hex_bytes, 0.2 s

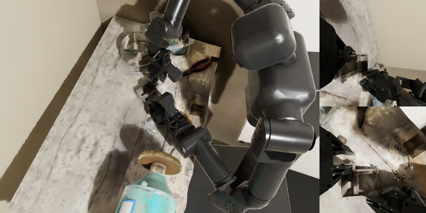R -10 1123 863, -1 100 1, -76 0 -64, 33. L -47 1118 732, -62 35 71, 76 2 65, 3. Camera 1149, 0 84 54, 100 0 0

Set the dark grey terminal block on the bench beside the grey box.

80386E802800800800B39800800800800800800FFF
